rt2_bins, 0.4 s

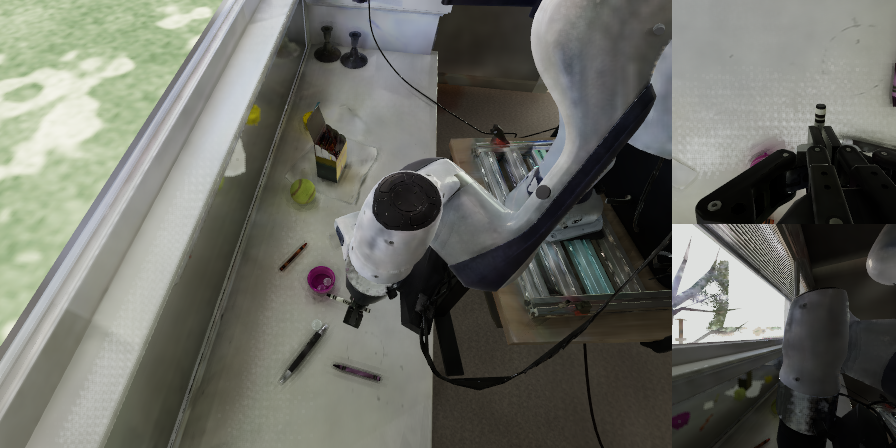R 467 243 91, 11 -3 -99, 43 90 2, 6. Camera 517 452 721, -3 -52 -85, -100 6 0

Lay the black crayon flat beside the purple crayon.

0 129 166 121 127 128 133 255
